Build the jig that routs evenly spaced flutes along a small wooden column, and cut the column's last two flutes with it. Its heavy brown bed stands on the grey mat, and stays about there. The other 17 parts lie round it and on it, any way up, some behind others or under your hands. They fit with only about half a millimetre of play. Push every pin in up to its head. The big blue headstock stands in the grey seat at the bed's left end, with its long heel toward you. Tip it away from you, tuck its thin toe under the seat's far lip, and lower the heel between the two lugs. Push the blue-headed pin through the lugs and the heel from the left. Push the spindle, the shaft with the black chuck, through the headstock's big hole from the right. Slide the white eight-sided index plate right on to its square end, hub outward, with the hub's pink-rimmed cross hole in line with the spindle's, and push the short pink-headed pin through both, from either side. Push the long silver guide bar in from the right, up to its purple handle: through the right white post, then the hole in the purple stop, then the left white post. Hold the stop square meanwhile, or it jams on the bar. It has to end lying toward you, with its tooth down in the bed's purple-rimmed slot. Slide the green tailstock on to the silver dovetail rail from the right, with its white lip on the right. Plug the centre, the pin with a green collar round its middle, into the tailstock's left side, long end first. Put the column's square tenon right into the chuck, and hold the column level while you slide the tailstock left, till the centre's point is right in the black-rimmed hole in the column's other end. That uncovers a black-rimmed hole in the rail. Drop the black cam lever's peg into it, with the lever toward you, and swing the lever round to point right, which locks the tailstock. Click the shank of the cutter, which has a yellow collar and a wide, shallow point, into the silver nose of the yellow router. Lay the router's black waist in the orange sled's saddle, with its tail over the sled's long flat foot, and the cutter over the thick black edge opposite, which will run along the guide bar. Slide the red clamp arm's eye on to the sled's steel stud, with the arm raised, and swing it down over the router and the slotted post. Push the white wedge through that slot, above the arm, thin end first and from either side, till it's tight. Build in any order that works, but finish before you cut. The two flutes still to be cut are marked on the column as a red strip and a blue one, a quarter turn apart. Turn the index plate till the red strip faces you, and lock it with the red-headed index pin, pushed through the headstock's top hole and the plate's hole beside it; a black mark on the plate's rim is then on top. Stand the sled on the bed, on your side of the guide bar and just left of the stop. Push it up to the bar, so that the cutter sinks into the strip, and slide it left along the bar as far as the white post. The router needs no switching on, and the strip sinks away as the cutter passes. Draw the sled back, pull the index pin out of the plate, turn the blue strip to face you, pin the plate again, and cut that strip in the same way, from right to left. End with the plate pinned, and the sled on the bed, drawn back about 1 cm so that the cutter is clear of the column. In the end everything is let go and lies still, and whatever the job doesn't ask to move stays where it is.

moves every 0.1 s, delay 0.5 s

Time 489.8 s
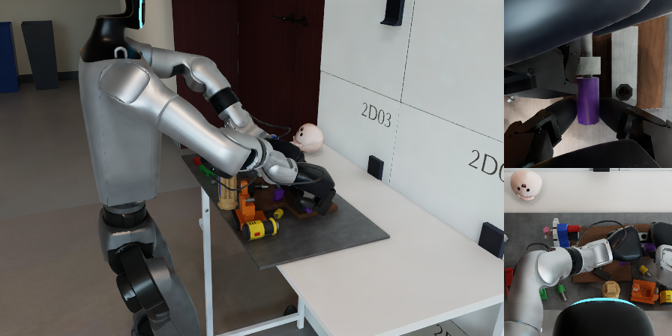C524 R531625477493597524592497539017e489572432 L518624493526595515543503410012e469560520

R498500504507499486490 L501500500505502501491
R498499504502499497490 L501500500502505500491
R498499502496499510490 L501500501501507499491
R498501502496499510490 L501500501500503499491
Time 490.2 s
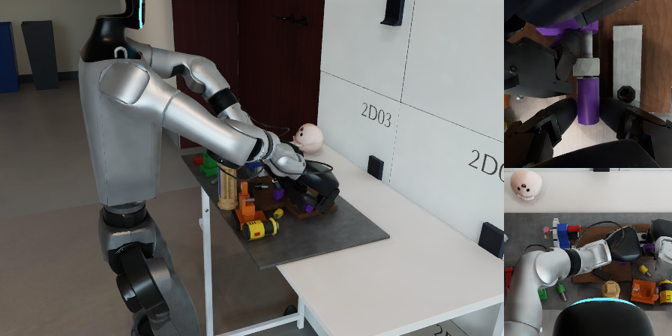C524 R530625477483597519592509539017e491570434 L518624493526595515546501411012e469561521

R498501502499499502490 L501500501499499498491
R499500502
R499500502
R498500502
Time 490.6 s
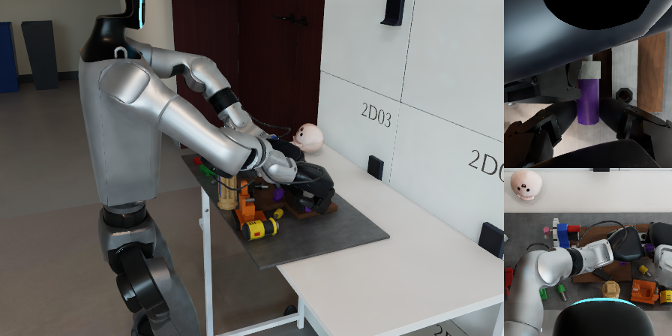C524 R530625478491597524592498539017e489572432 L518624493525595517545504411012e469560520

R498500502
R498500502
R499500502
R499500502
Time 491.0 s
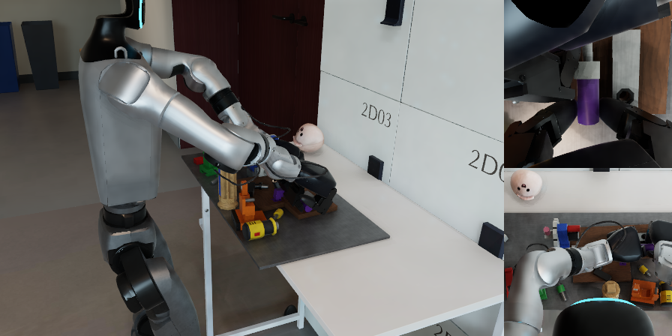C524 R530625478487597522592503540017e490571433 L518624493526595516544503410012e469561520

R499500502
R499500502
R499500502
R499500502
